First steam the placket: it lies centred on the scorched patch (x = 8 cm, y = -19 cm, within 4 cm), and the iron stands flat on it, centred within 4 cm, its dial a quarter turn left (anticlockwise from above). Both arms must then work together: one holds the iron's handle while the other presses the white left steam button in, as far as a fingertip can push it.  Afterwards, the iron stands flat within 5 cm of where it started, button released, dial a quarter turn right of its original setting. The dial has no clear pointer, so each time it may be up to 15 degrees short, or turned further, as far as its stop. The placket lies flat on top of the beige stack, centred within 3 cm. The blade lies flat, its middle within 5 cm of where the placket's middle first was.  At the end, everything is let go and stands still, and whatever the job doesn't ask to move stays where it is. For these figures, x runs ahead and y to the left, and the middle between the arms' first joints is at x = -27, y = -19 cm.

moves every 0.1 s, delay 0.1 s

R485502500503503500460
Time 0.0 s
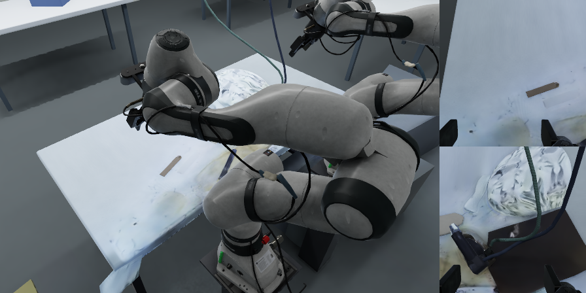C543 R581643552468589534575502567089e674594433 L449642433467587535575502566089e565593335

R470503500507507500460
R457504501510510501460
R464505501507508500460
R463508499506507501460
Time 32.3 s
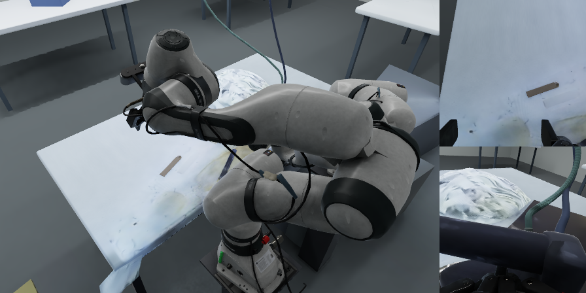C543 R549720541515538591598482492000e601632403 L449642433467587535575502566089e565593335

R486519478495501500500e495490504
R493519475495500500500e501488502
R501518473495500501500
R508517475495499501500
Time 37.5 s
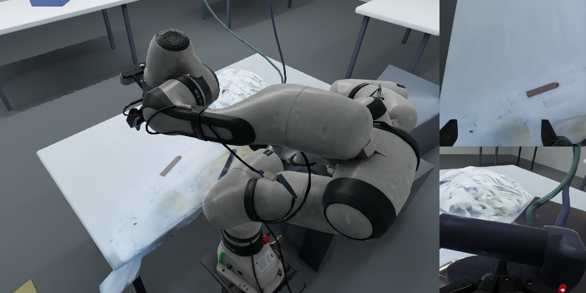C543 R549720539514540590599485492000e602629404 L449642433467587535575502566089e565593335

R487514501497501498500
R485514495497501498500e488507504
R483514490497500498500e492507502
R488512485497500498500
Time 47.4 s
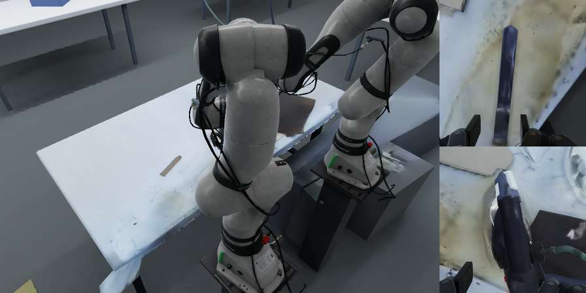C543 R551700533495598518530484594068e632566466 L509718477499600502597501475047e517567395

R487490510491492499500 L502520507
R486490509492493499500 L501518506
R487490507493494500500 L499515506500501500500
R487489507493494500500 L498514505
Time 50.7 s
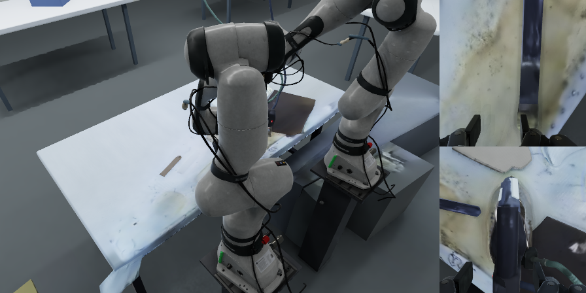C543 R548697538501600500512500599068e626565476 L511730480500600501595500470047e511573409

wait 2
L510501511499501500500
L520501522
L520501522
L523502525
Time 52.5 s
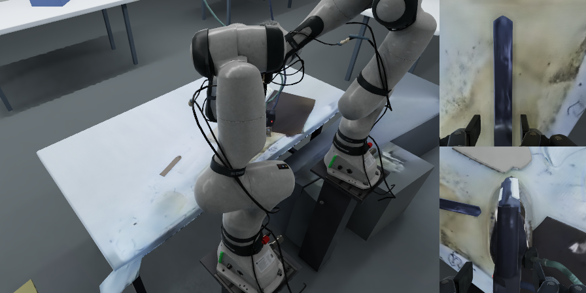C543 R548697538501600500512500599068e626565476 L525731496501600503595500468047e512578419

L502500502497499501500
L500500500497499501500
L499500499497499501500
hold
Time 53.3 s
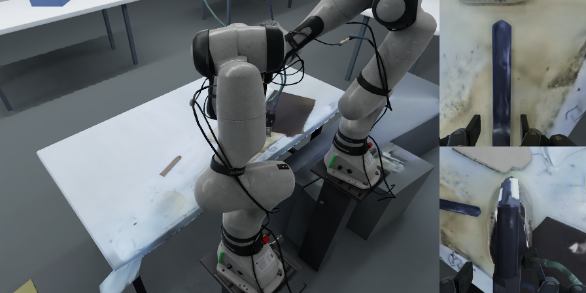C543 R548697538501600500512499599068e626565476 L526731497500600500595500468047e513578420

hold
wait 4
L500503500
L500506500
L501507501
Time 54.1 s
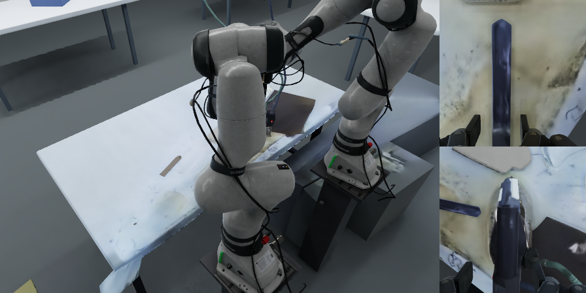C543 R548697538501600500512499599068e626565476 L526731497500600500595500468047e513578420

L501509501
L501509502
L501509503
L502509504
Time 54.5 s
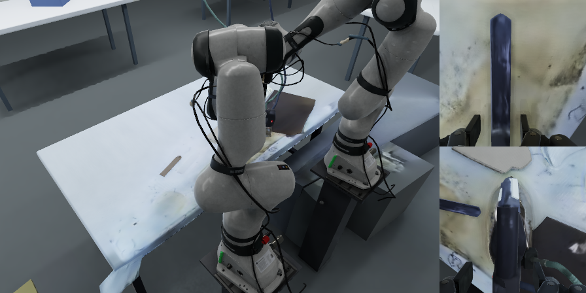C543 R548697538501600500512499599068e626565476 L525733496499600498595500468047e513580422

L502509504
L503509505
L502509505503501499500
L502509505503501499500
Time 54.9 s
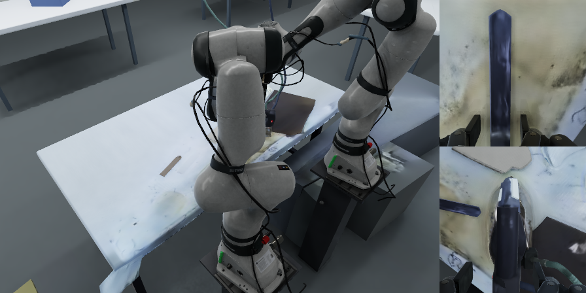C543 R548697538501600500512499599068e626565476 L525735496499600498595500468047e512581423

L502508505503500499500
L503508505503500498500
L503509504502500498500
L500500500500500500500
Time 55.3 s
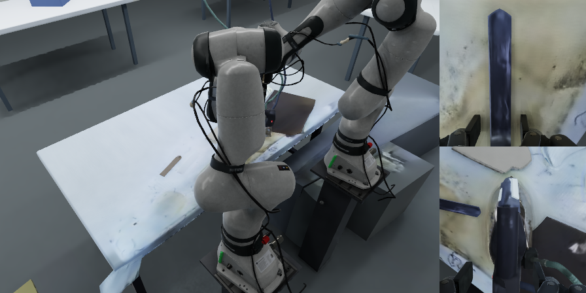C543 R548697538501600500512499599068e626565476 L525736496499600498595501468047e512581424

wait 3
L501499502501500499460
L503499503502500498460
L502499503502500498460
L502501501502500498467
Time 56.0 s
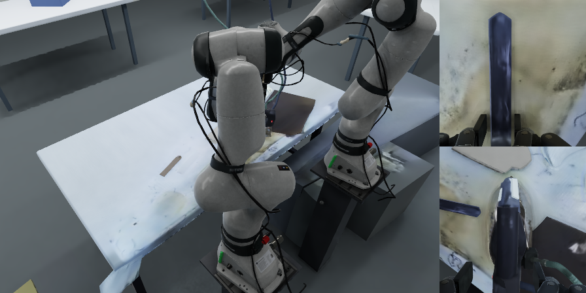C543 R548697538501600500512499599068e626565476 L526736497499600499595501468028e513581424

L502501500501500498476
L502501500501500498478
L502501500501500498478
L502501500501500498478
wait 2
L502501500
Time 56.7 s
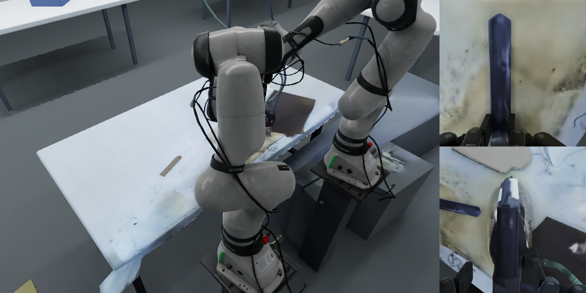C543 R548697538501600500512499599068e626565476 L526736497499600499595501468022e512581424

L502501500
L502501499
L502501499
L502501499
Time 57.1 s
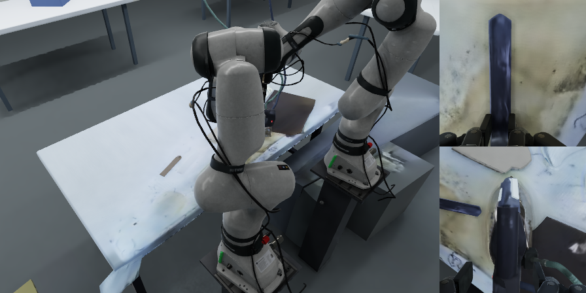C543 R548697538501600500512499599068e626565476 L525736497500600500595500468022e512581424

L502501499
L502501499
L501487499
L501473499
L488464493
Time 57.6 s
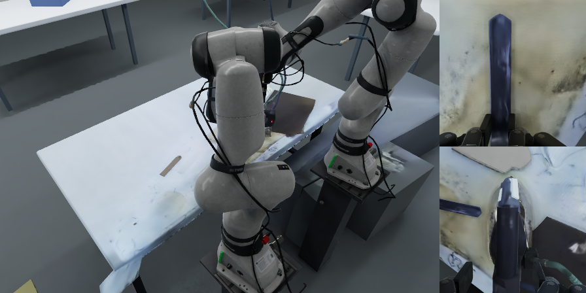C543 R548697538501600500512499599068e626565476 L527735498502600500595498468022e512580423

L473457486500502502490
L458463476499503503490
L451472469498504504490
L450480466498504503490
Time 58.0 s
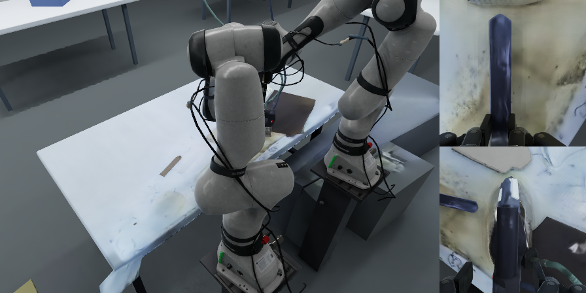C543 R548697538501600500512499599068e626565476 L518728497502600502594499466022e510577417

L465486472497503503490
L466488474498503502490
L465488475499504502490
L459488474499505502490
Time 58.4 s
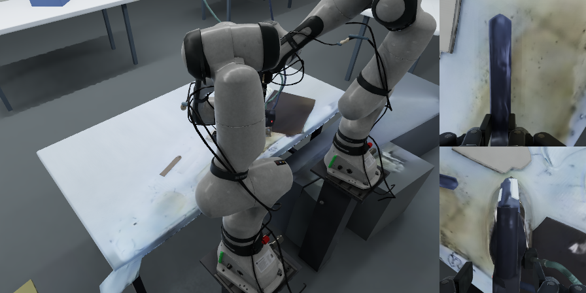C543 R548697538501600500512499599068e626565476 L509727490502600501593499464022e508574413

L467488479499503502490
L465488479500503502490
L464488479500504502490
L459488476500504502490
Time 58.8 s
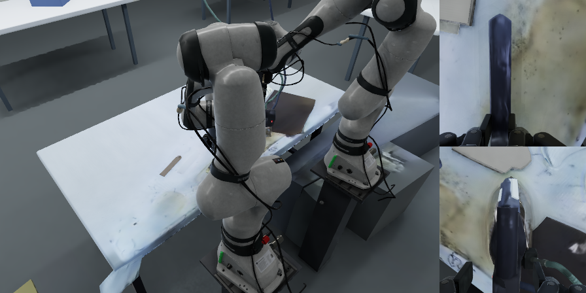C543 R548697538501600500512499599068e626565476 L498727484502600500592498460022e506573409

L467488480500503502490
L465488480500503502490
L464488479500504502490
L459489477500504502490
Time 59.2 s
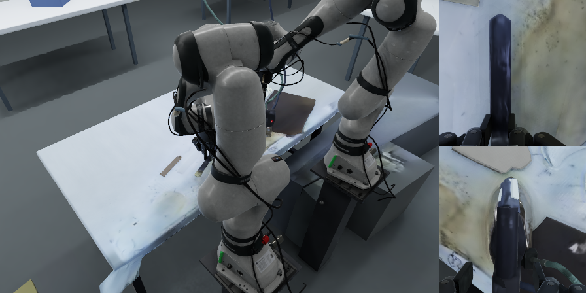C543 R548697538501600500512499599068e626565476 L488727480502600500591498458022e504572407

L468489481500503502490
L467489480500503502490
L466489479500504502490
L460489477500504502490
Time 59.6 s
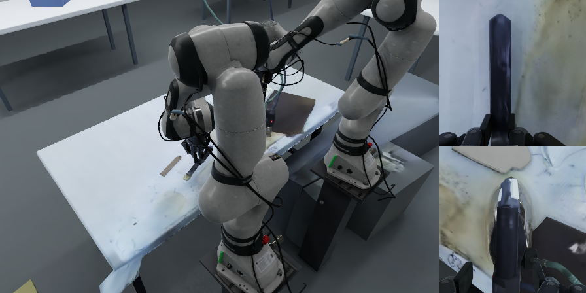C543 R548697538501600500512499599068e626565476 L478727475501600500590499456022e502572405

L469489481500503502490
L471495482
L476499484500503501490
L477503485499503501490
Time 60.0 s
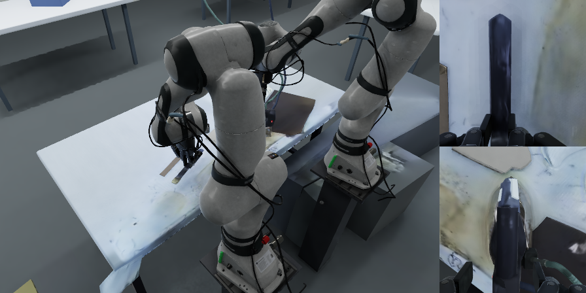C543 R548697538501600500512499599068e626565476 L468727470501600501588500453022e500572403

L482503489
L489508493
L494510497
L497512499
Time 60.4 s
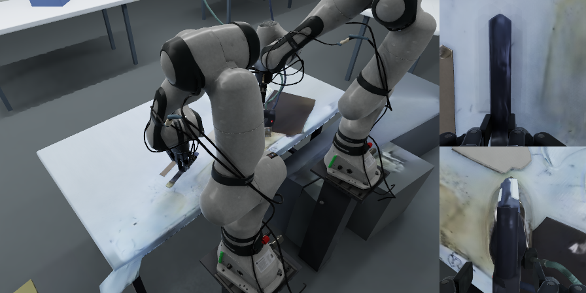C543 R548697538501600500512499599068e626565476 L463729467501600501588500453022e497573403

L497511499
L496510500
L495507500
L495506501
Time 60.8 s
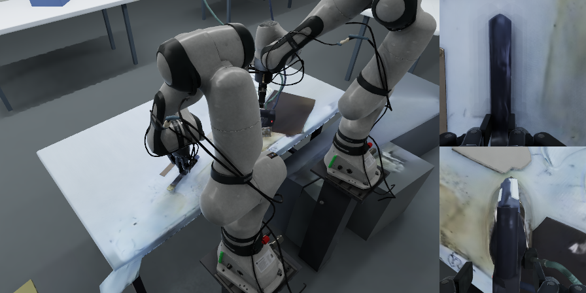C543 R548697538501600500512499599068e626565476 L464734466502600501588499452022e495574406

L495506502
L495505503
L495503503
L495500503
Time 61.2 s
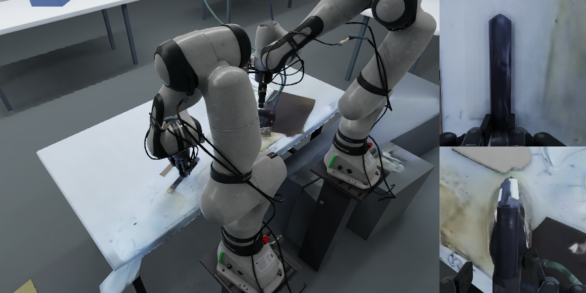C543 R548697538501600500512499599068e626565476 L464736466502600501588499452022e494575407

L495500503
L495500503
L495500503
L496499503
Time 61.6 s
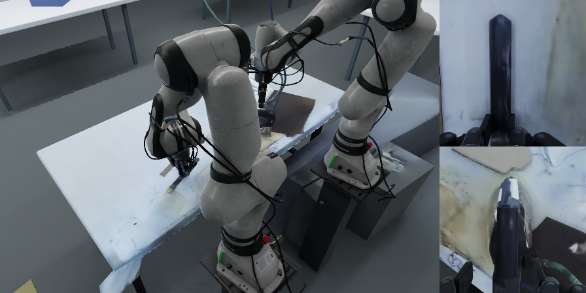C543 R548697538501600500512499599068e626565476 L463736466501600501587500451022e493576408

L498499502
hold
hold
L501499498
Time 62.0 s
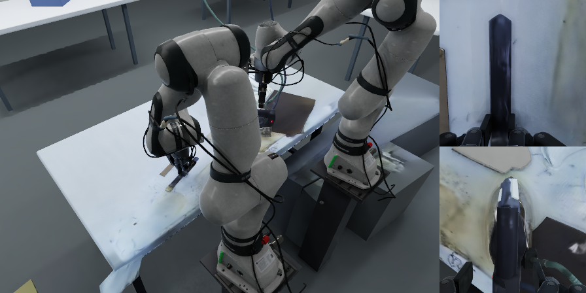C543 R548697538501600500512499599068e626565476 L462736467500600501587501451022e493576409

L501499497
L501499497
L501499497
L501499497
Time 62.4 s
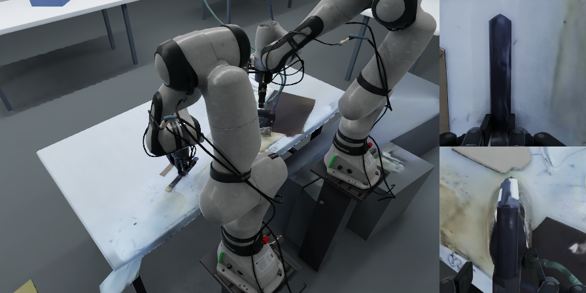C543 R548697538501600500512499599068e626565476 L462736467500600500587500451022e493576409

L501499497
L501499497
L501499498
L501499498
L501499498
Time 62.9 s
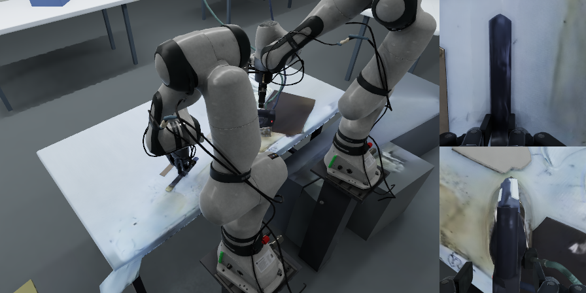C543 R548697538501600500512499599068e626565476 L462736467500600500587500452022e493576409

hold
hold
hold
L500499499501500500525
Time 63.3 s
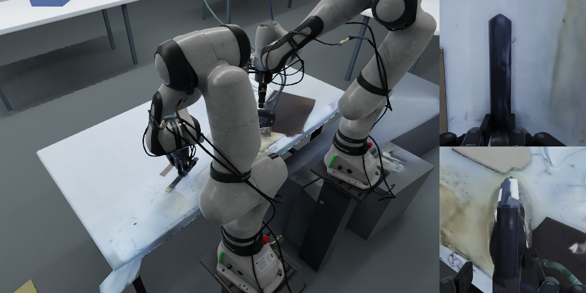C543 R548697538501600500512499599068e626565476 L462736466500600499587500452022e493576409

L500499499501500500525
L500499500501500500525
L500498501501501500516
L499498502501501500506
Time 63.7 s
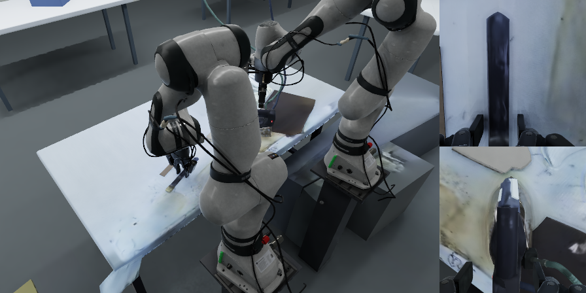C543 R548697538501600500512499599068e626565476 L463736466500600499588499452044e493576409

L499498502
L500498502
L500499502
hold
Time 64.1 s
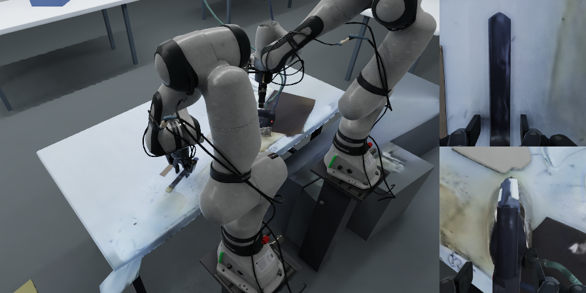C543 R548697538501600500512499599068e626565476 L462736466500600499588500452047e493576408

hold
hold
hold
hold
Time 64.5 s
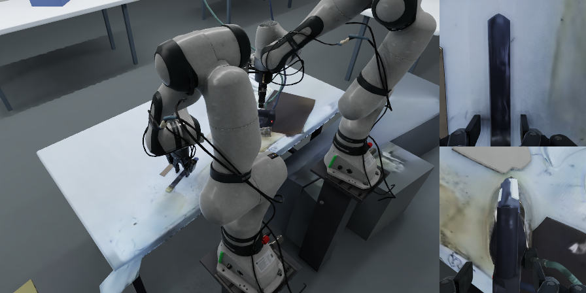C543 R548697538501600500512499599068e626565476 L462736466500600500587500451047e493576408

hold
L499489501
L498477502
L488478512
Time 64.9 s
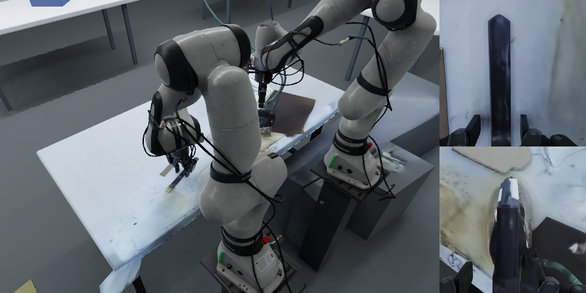C543 R548697538501600500512499599068e626565476 L462735467500600500587500451047e494576408

L481482517
L477490522
L482497518
L484503518
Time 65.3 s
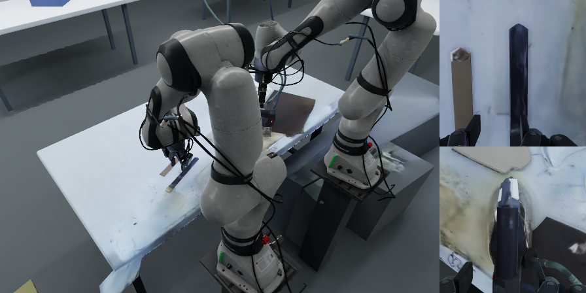C543 R548697538501600500512499599068e626565476 L457728471499600502587502451047e495574405

L486508517
L486510517
L486511516
L487510514
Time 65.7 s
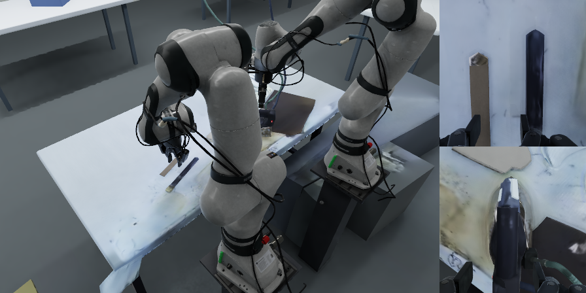C543 R548697538501600500512499599068e626565476 L454728474499600502587502451047e494575406

L488510513
L489509512
L489509511
L489509510
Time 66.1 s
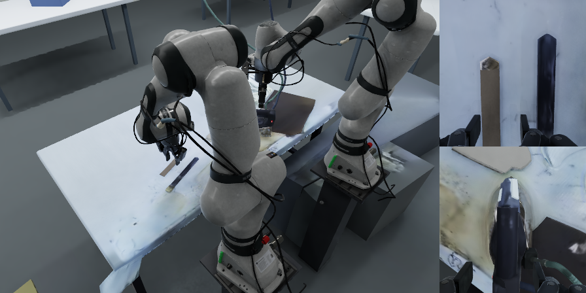C543 R548697538501600500512499599068e626565476 L452728477499600502587502451047e492576408

L491509508
L492509506
L494509504
L495508503
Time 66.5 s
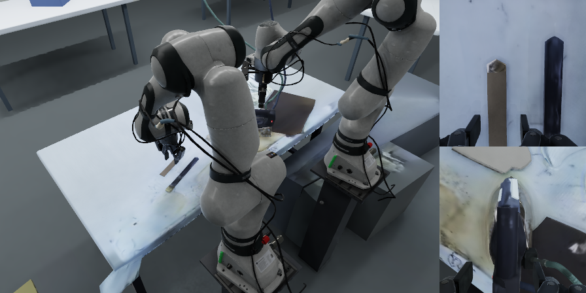C543 R548697538501600500512499599068e626565476 L450729478499600502587502451047e491577409

L496508503
L496508503
L496507503
L497506502
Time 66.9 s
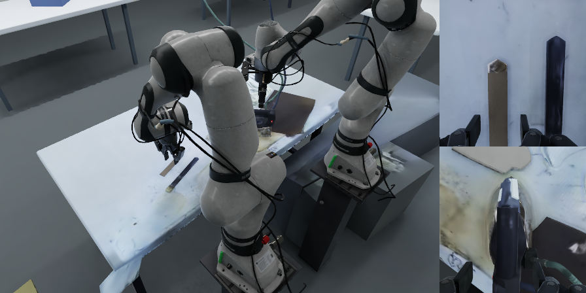C543 R548697538501600500512499599068e626565476 L450729479500600501587500451047e490578410

L498504502
hold
hold
L502498500
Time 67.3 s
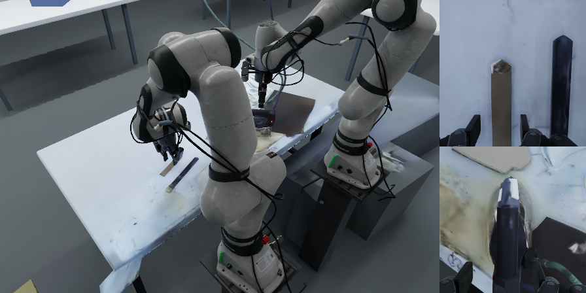C543 R548697538501600500512499599068e626565476 L449731479501600500587499451047e489579411

L502497499
L501497499
L501497498
L500497498
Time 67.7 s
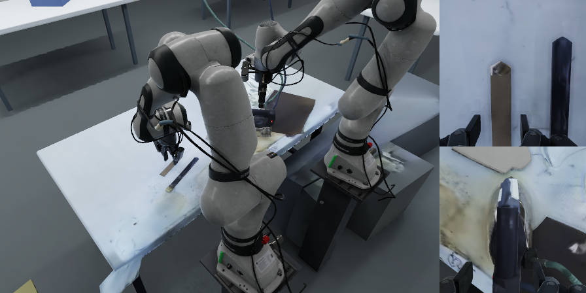C543 R548697538501600500512499599068e626565476 L449731480500600500587500451047e489579411

L500497498
L501497498
L501497498
L501498498
L501499498
L502500498
L502500498
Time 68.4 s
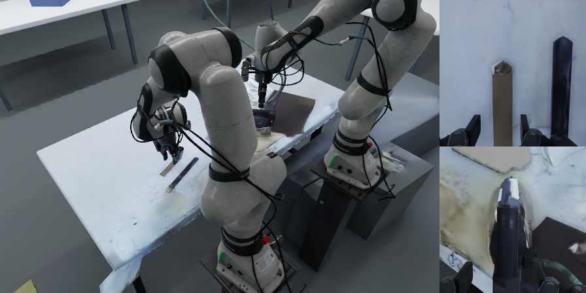C543 R548697538501600500512499599068e626565476 L449731480500600500587500451047e489579411

L502500498
hold
hold
hold
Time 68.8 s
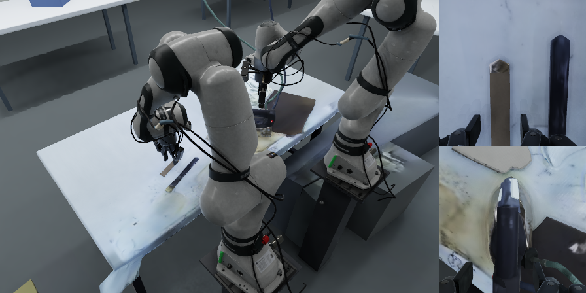C543 R548697538501600500512499599068e626565476 L449731479500600500587499451047e489579411

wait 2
L499504502
L499507502
L499508502
L499511502
L498513503
L498515503
L497516504
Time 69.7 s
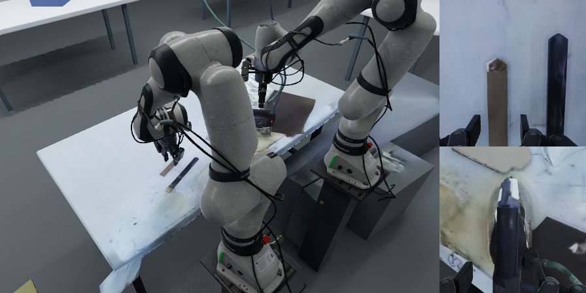C543 R548697538501600500512499599068e626565476 L450731478501600499587499451047e489579411

L497517505
L496517506
L496517506
L495517507
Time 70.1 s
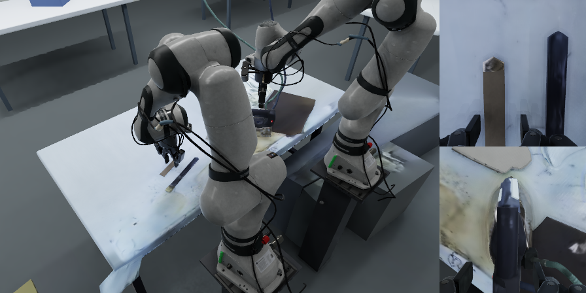C543 R548697538501600500512499599068e626565476 L450733478501600499587498451047e488580412

L495517507
L495516507
L495516507
L494516508
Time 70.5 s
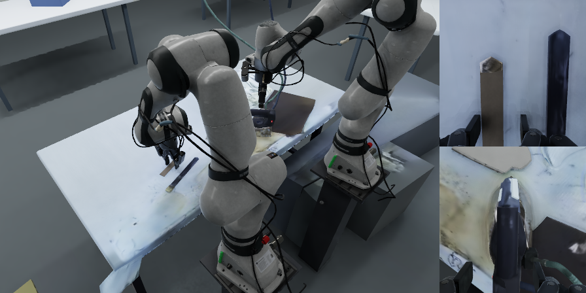C543 R548697538501600500512499599068e626565476 L451736477502600499587498451047e488581413

L494515508
L494513508
L494511508
L494511508
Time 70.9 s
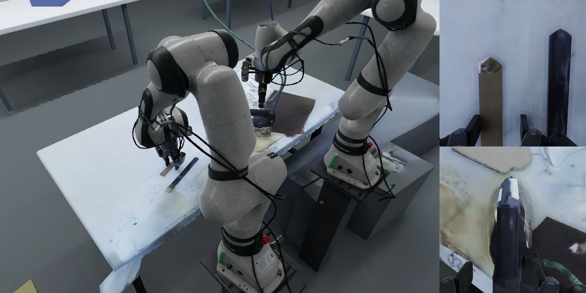C543 R548697538501600500512499599068e626565476 L451737477502600499587498451047e487581414

L494511508
L500500500500500500500
L500500500
hold
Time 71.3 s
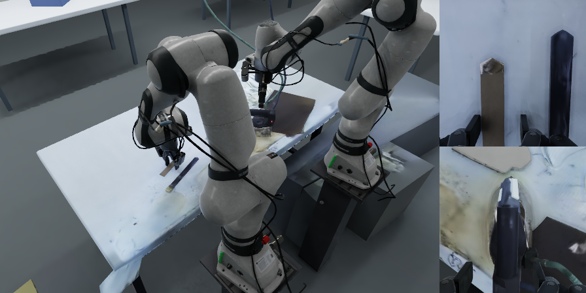C543 R548697538501600500512499599068e626565476 L450737478501600500587499451047e487581414

hold
R500514501 L497499503500500501460
R500526501 L495499506501500501460
R500528501 L495499506501500501460
R500531502 L496500504500500501467
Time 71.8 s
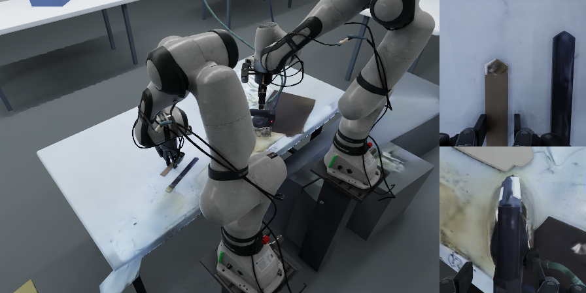C543 R548699538502600499512500599068e625565478 L450736478501600500587499451028e487581414

R500530503 L497501503500500501476
R501527503 L497501503500500501476
R501524503 L497501503500500501476
R501520502 L497501503
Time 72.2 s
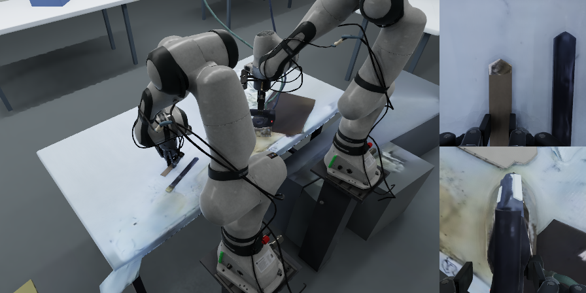C543 R548707538502600498511501599068e620566483 L450736478501600500587500451024e487581414

R501516502502501502500 L497501503
R501514502502501502500 L498501503
R502513502503501502500 L498502502
R502513502503501502500 L499502501
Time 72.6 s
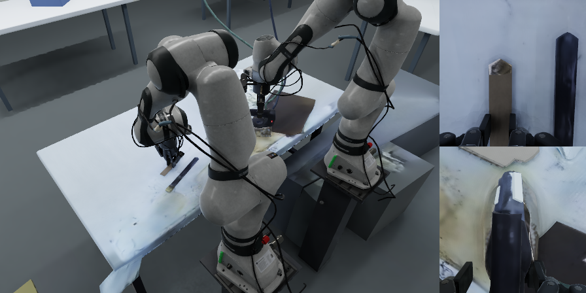C543 R548712538502600498511502599068e617566487 L449736479500600500587500451024e487581414

R502513502503501502500 L500502501
R502510501502501502500 L500502501
R502507501
R502505501502501502500
